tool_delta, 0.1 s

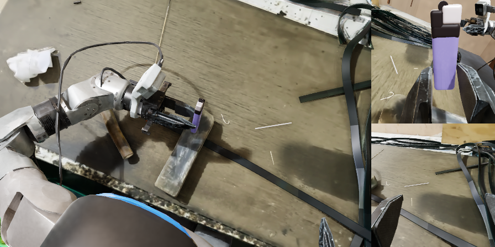R 268 525 -55, -1 24 97, 100 6 0, 82. L 13 557 123, 93 -6 -36, -35 -38 -85, 21. Camera 675, 0 98 21, 100 0 0

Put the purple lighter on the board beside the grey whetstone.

R500500500 L505501500499500502479
